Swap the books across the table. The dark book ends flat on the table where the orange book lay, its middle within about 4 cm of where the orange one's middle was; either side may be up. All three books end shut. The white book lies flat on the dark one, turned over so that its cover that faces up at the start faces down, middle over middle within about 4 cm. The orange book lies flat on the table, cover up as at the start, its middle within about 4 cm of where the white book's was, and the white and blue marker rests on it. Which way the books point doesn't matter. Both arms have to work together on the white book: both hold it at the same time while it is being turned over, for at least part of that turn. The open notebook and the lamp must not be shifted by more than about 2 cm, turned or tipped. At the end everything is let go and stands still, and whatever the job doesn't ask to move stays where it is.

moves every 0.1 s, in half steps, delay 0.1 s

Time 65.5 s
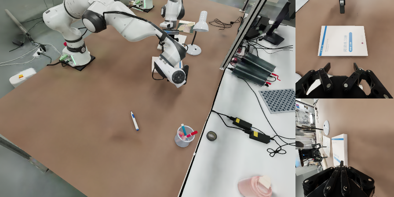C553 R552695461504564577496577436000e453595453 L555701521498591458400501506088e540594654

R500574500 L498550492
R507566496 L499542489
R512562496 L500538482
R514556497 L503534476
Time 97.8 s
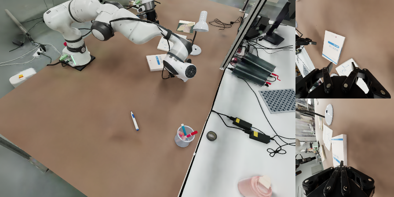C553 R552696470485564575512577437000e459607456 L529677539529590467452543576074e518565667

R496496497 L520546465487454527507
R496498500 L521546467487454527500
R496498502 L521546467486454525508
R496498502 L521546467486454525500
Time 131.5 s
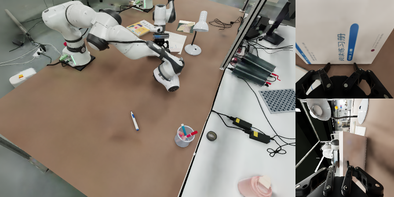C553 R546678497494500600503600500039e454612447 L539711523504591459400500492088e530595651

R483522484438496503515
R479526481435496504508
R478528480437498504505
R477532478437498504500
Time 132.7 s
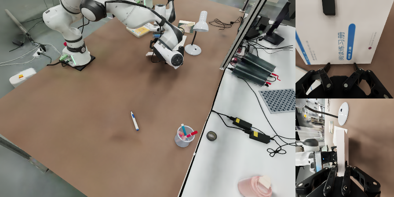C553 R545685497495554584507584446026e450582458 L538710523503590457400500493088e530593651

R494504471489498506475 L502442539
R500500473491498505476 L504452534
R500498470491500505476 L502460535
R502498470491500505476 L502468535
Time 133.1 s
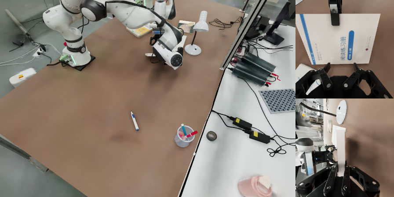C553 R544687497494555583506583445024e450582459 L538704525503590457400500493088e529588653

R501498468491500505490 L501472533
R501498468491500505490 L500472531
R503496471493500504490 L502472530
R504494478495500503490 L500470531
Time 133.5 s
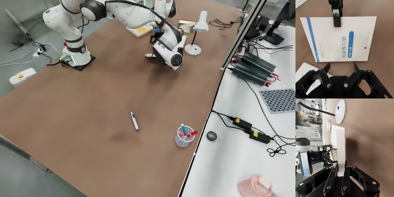C553 R544687495494557582506582443023e450582459 L538701526504590457400501493088e529585655

R504496487 L500470531505496502500
R502496495 L500476530505496502500
L500482527505496502500
R497500504 L499488525505496502500
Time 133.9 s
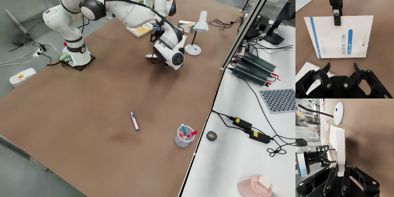C553 R544687493494559580505580441023e450581459 L538698527504590456400501493088e529583656

R498500505 L499492525505496502500
L499492523505496502500
L499490523505496502500
R504502503 L499490521505496502500
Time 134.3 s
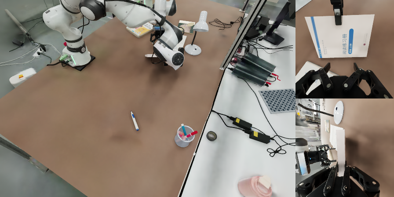C553 R544686493493559581505581441023e450581459 L538698528504590457400501493088e529582656

R504502503 L499490516
R505502502 L498494510
R504502500 L500498504
R503502501
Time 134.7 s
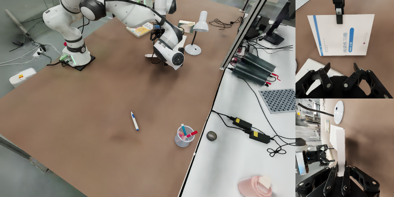C553 R544686493493559581505581441023e450581459 L538696530504591459400500491088e529580658

L501506497
L500506496
L499504494
L499504494
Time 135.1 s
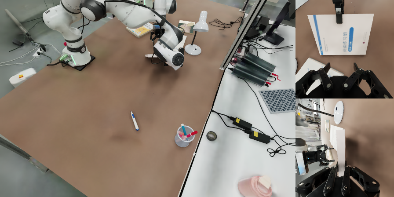C553 R544687493493559581505581442023e450582459 L538697531504591459400500491088e529579658

L499504494
L501504493
L501504493
L501504493
R501494502 L490486507499508494500
R501488502 L481468521502516486500
R501476502 L474458532503524476500
R501466502 L468450543505532470500
R500452500 L470446551507534465500
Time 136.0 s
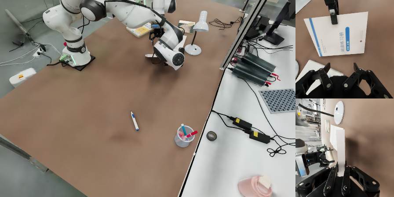C553 R544686493493558581505581442023e450582459 L536695531507591459400507499088e528578658

R498442501 L474448558510536463500
R496440500 L478450561512538462500
R494440501 L480454562514538461500
R492444502502502504490 L481456559515540463500
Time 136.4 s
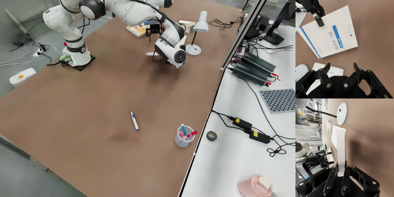C553 R545681493493558581507581442023e450580459 L531690536515590460404524517088e522572662

R492450502 L483458558515540463500
R492452502505502504490 L482460557515540463500
R493454504505502504490 L482460557517540464500
R492454506506502503490 L482460557517540464500
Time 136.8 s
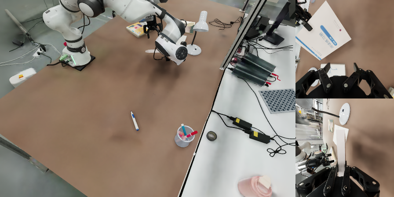C553 R545675493491558581507582443023e449578460 L527686541524589462415538537088e517567666

R493454508506502503490 L481460555518540466500
R492454511506502503490 L483460554518540466500
R491454514507500505490 L483460554518540466500
R490454516509500504490 L483462554518540466496
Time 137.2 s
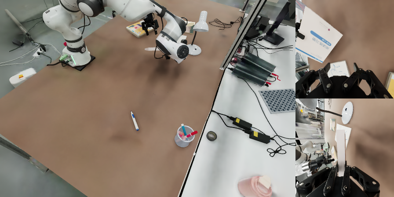C553 R544671494489556582507583444023e448578460 L523682546531588463432548555088e513563669

R491454518509500504490 L483462554521540467495
R492456520509500504490 L483462554521538467495
R490456521510500506490 L483462554521540467500
R490456523512500505490 L480464553522540468500
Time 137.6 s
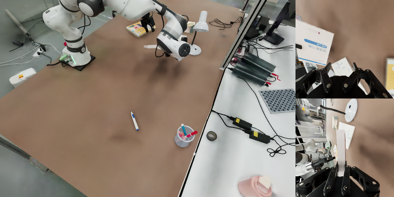C553 R543667497485553583508585447023e448578460 L520678551539585464452552571084e511560673

R491456525512500505490 L480466553522540468500
R491458527512500505490 L480466553522540468500
R491458527513500504490 L479466551522540468500
R492460529514498506490 L477466552525540469500
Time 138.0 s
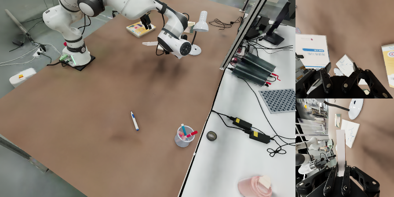C553 R541664500481550585509587451023e448577460 L517675555545582464475550583083e508557676

R492460529514498506490 L480466553525540469500
R493462531514498506490 L480466553525540469495
R497466533517498507490 L482466552525540469495
R496468536517498507490 L482468552525540469494
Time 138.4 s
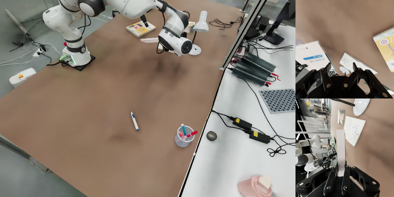C553 R538660503477546586509589455023e448577461 L514672560551578463500543590081e507554680

R496470536517498507490 L481468550525540469500
R499472537517498507490 L481468550525540469500
R499472537518498509490 L482468552525540469500
R498472539518498509490 L482468552524540467500
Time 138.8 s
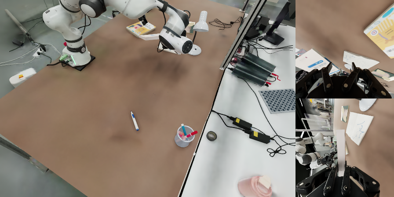C553 R536657508472541587509591460023e449578461 L510669564555574461523531592077e506552683

R498474539518498509490 L484470551524540467500
R499474541518496509490 L484470551524540467500
R497474542517496507490 L484470551524540467500
R498476544517496507490 L485470550524538467495
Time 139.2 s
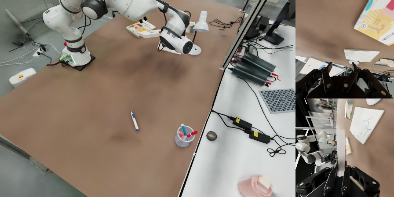C553 R534655512468534588509594467023e450580460 L507666568558569457544517588077e505550687

R498476544515496508490 L485470550524538467495
R498476544516496510490 L487470549523538466494
R498476544518496509490 L487470549525538465500
R498478544518496509490 L487472549525538465500
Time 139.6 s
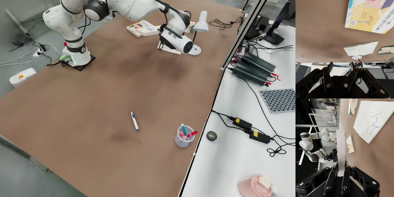C553 R532653518463529588508596472023e452582461 L504663571561564453561500579071e504549690

R498478544518496509490 L487472549525538465500
R498478544516496510490 L489472548522538464500
R498478544515496508490 L491472548521536462500
R498478544515496508490 L491472548521536462500
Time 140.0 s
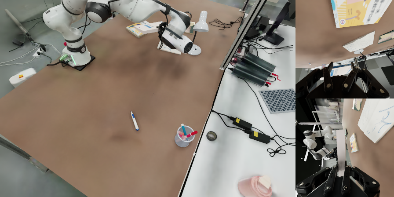C553 R530651523458522588507597479023e453584462 L502660575562558447573481566071e504547694

R498478544515496508490 L491472548521536462500
R497480542516496510490 L490472546520536460500
R497480542516498510490 L493472547519534459500
R497482542516498510490 L494474546519534459494
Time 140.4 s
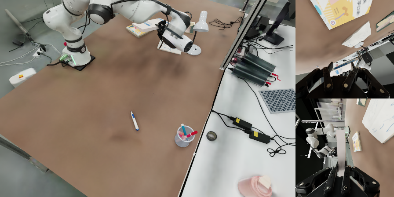C553 R528650528454517587506598484023e455586462 L499658578562551441578462550071e503546697

R497482542515498508490 L494474546518532457494
R497482542515498508490 L495474543518532457494
R497480542514496509490 L495474543517530455500
R497480542514496509490 L496474540517530455500
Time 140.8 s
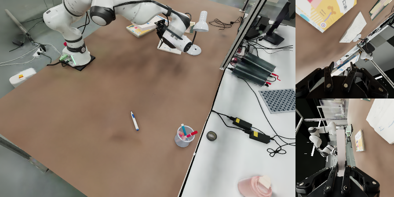C553 R526649532451512586505599489023e456588463 L497655581562543434575444534065e503545700

R496482540513498507490 L496474540516528453500
R498482539513498507490 L498476539515528451500
R498482539513498507490 L500476538515526451500
R497482538513500507490 L500476538515524450500
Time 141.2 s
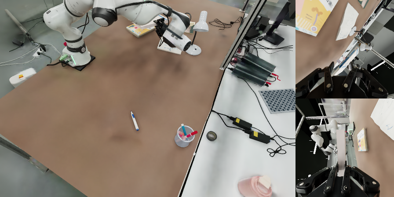C553 R524649537448508585504600492023e457589464 L495653583560533428565427520064e502544702

R497484538513500507490 L501476538515522450500
R496486536513500507490 L503476532514522448500
R494486537511500508490 L508476528512520449500
R495486534510500506490 L512478523511518447500
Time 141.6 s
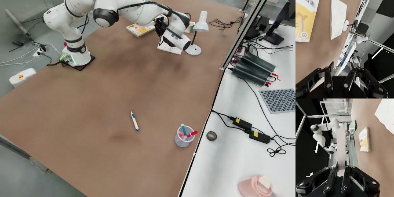C553 R523648540446505584503600495023e458590465 L494650585558523422547413510064e501544702

R495486534510500506490 L514482518510516445500
R495486534509502504490 L513486516512514444500
R494486532507502505490 L510492515511512443500
R494486532507504505490 L509498513510508445500
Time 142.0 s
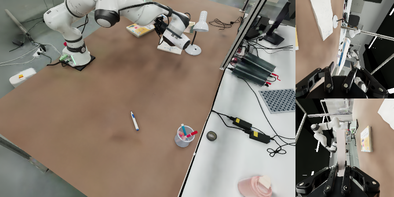C553 R522648543445503583502600497023e459591466 L494646586555510417525403505064e501544702

R493488531507504505490 L506504512509506448500
R494488528507504505490 L517508494508502462500
R496490522505506504490 L530510475508500476500
R498492519505506504490 L542508460508498485500
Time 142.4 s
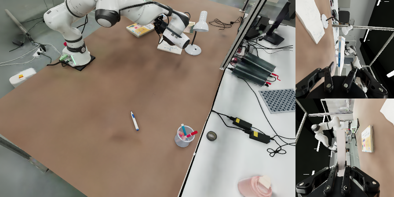C553 R521647545444502583502600498023e459591467 L495645585553500415505400503064e499546699

R498492519505506504490 L550506449506496490500
R500492518505506504490 L545506456508496494500
R500492518505506504490 L539512462509496495500
R499494516504506503490 L529514469511496494500
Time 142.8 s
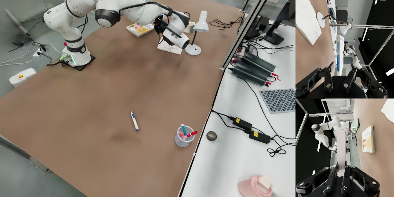C553 R521647546444501583501600499023e459591467 L500645579552498415502400504064e500547696

R499496512 L525512474511496494500
R498496505 L524512476508498494500
R499496498 L519514485508498494500
R499496494 L520514487509498495500
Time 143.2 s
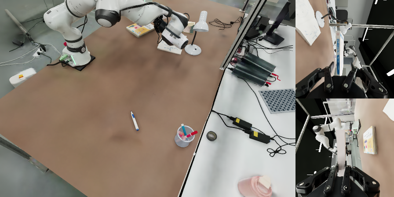C553 R521647548446499584499600501023e459591467 L502644575553498415502400504064e500547694

R499496494 L520516487509496495500
R498498496 L521514485509498495500
L522512482509498495500
L520514487509498495500
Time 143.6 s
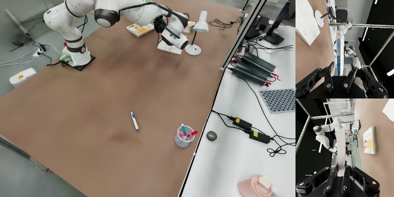C553 R522646547447499585499600501023e459590466 L503645573553498415502400504064e501548693

L518514491509496495500
L515514494509496495500
L512514498509498495500
L512512498509498495460
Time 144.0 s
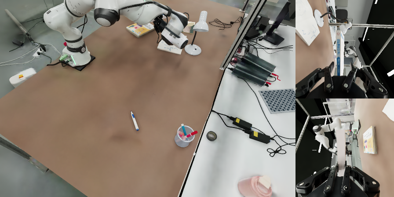C553 R521646548446500584499600500023e458590466 L504645571553498415502400504064e501548692

L513512500509498495460
L512510501507498496460
L507506501505498497460
L503502501502498499472
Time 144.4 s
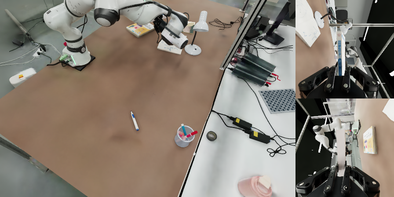C553 R521646548447499585500600501023e458590466 L505646571553500415500400500025e501548692

L500498500500498500478
L500496500500498500484
L500496500500498500484
L500496500500498500484
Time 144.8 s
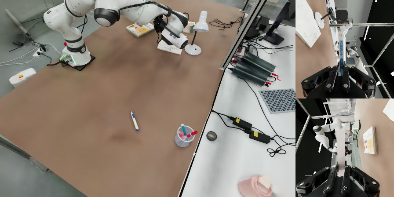C553 R521646548447499585500600501023e458590466 L505647571553500415500400499016e501548692

hold
hold
hold
hold
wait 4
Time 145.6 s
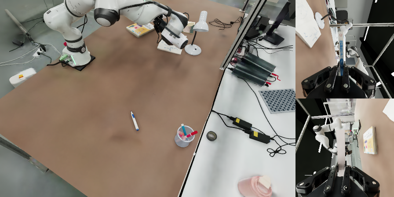C553 R521646548447499585500600501023e458590466 L505647571554501416500400499016e501548692

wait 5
R499502498475498540490 L503498501475500538490
R499502498452498577490 L502498499449500576490
R499500498432498607490 L503498501429500607490
R499498498423500621490 L503496501422500619490
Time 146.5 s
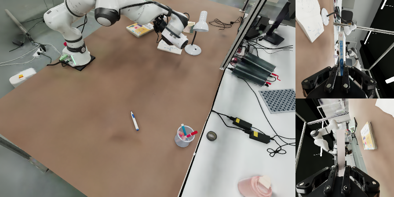C553 R521647548446499584479597487023e459590468 L505647571554501416521403512016e501548692

R499494498419500625490 L503494501418500624490
R497492499417500626490 L504492503414500626490
R497490499415502627490 L504492503414500626490
R497490499416502629490 L505494504414500626490
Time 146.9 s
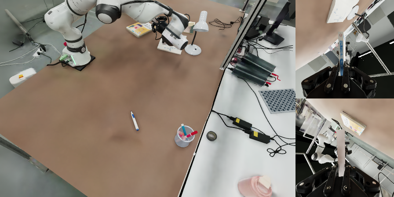C553 R521648548445499584429554454023e460589471 L505647571554501416571446545016e502548691

R497490499416502629490 L505494504412500626490
R497492499416502629490 L505496504413502628490
R498492501416504629490 L505496504413502628490
R498492501417504631490 L505498506413502628490
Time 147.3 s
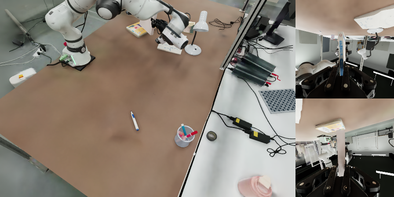C553 R521648547445501583419479446023e460587475 L505647571555501416582521554016e502549690

R498490501417504631490 L505498504413502628490
R499490503417504631490 L503498505413502628490
R499490503416506629490 L503498505413502628490
R501490502416506629490 L502498504416502629490
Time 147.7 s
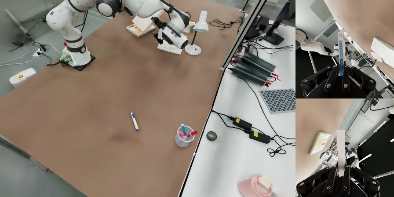C553 R521647547444500583455416470023e460586478 L505647571555500416546584530016e503549689

R501492502441506591490 L504498503440502592490
R501492502465506554490 L501498502465502554490
R501494502484506526490 L501500502483502524490
R501494502492504515490 L500500500490502512490
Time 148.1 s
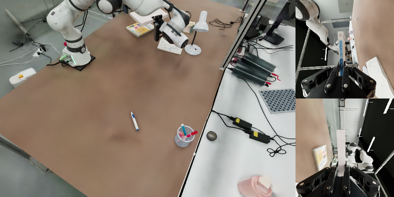C553 R521647547444501583495400497023e460585481 L506646571555500416505600503016e504549688

R501494502496504509516 L500500500495502507490
R501494502497504508516 L500500500494502505490
R501494502498504505516
R498496501499504503509
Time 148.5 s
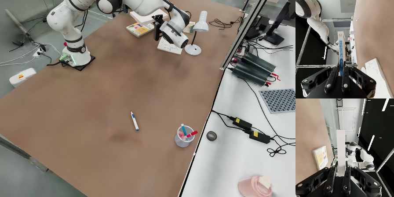C553 R521647548445500583499400500034e460584481 L506646571555500416501600501016e504549688

R498498496 L494498501
R499500494 L491498500
R500502496 L491498500
L496498500
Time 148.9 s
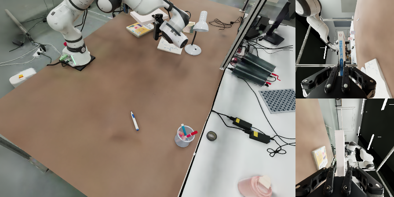C553 R521646548445500584500400500039e460583481 L506647571555500416500600500016e504550688

hold
hold
hold
R503498496502500499519
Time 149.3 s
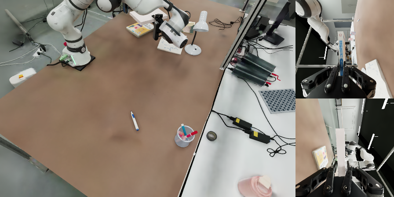C553 R521646548446500584500400501039e459583481 L506647571554499416500600499016e504550688

R503498494502500499519
R518498473502500499523
R532498452502500499509
R547498433502498499508
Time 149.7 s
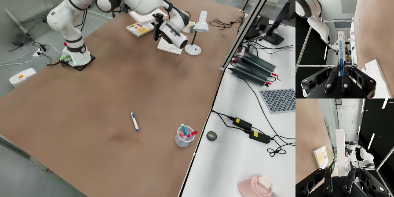C553 R521646546447501585500400501060e459583480 L506647571554499416500600500016e504550688

R555500420
R556506412502494504508 L515502524503496501490
R556514412502492504500 L527506549505492504490
R539520437500490504500 L548510567505488506490
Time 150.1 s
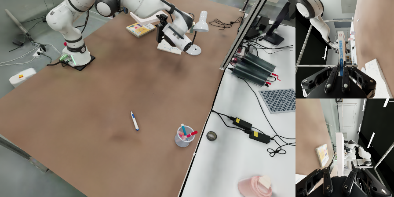C553 R528644536450501586499400500068e460587476 L506647572554500416501600500016e504550688

R525522460499490503500 L568508580506484508490
R510520481497488504500 L580504580507480510490
R501516493497488504500 L586502579507478510490
R498512496496488502500 L586502575508478512490
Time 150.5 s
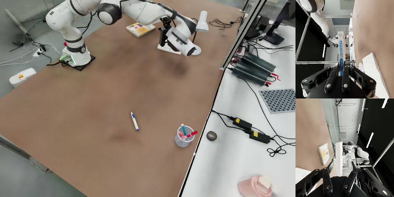C553 R533645530450499587499400498070e463595474 L515651581559503419498600502016e506548691

R496510497496490502500 L585504573508480512490
R498512496496492500500 L584508571508480512490
R502508495497494499500 L584508571508480512490
R505502493 L586510570508478512490
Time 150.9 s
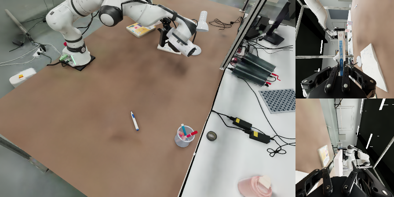C553 R531646531447498585502400499070e464598474 L527653589565507424495600505016e508546696

R507496492 L585510569507478514490
R506492495 L585510569506478512490
R504492498 L585510569506480512490
R500494500 L582510568506480512490
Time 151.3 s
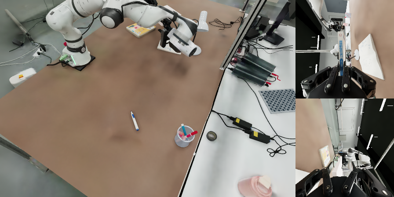C553 R532647530446500584501400500070e465600474 L539656598571512430490599507016e510544700

L582510568506480512490
L580508564506480512490
L581508562506480511490
L580510560506480511490
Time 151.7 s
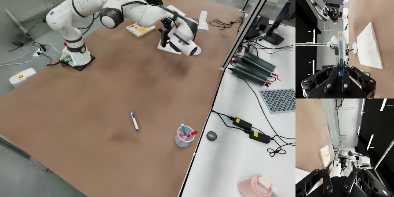C553 R533646529446500584500400500070e465600474 L552660606576518438485598509016e513543703

L580510558506482511490
L579512556506482511490
L578512554506484511490
L579512553506484511490
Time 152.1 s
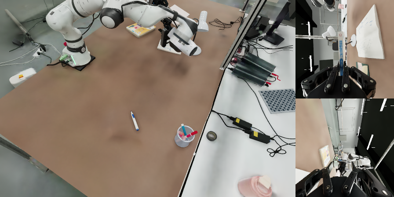C553 R533646530446500584500400500070e465600474 L565663615581522446480597511016e515542705

L579514552504484512490
L579514552503484510490
L578516550503484510490
L576518551505484509490
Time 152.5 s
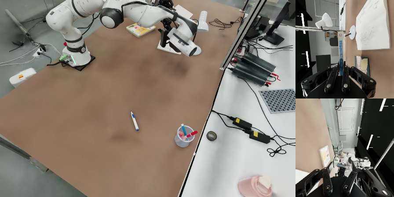C553 R532647530445499584501400500070e465600474 L577667622585527454476596511016e519542706

L575522549505484509490
L576528546505484509490
L575532545505484509490
L553528529505488509490
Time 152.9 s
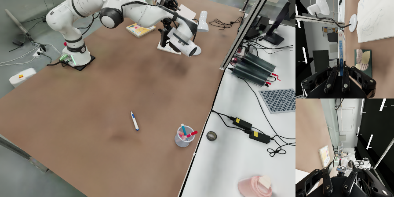C553 R532646529446499584501400499070e465600474 L589670630587530462472595511016e522542706

L548534523505490509490
R503504501 L540534513502492508490
R503504501 L540534508502492508490
R503504501 L537530506502492508490
